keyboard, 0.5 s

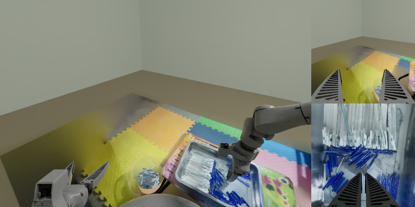R 382 649 366, -1 100 0, 43 0 90, 9. L -247 445 300, -3 35 93, 100 1 3, 119. Base. Camera 677, 0 50 87, 100 -1 0

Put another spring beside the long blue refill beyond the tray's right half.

R> a1 f7 w1 e1 x1
